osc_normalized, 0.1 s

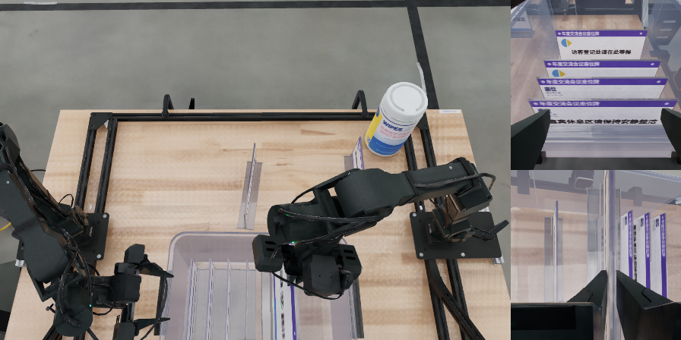R -168 -52 295, -38 31 -87, 2 95 33, 4. L -180 195 188, 0 -87 -49, -100 0 0, 79. Camera -312 16 1037, 44 0 -90, -1 -100 0

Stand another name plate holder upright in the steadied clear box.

[-0.012, 0.023, -0.101, -0.047, -0.004, -0.001, 1.00, -0.001, 0.000, 0.002, 0.000, 0.000, 0.000, -0.99]
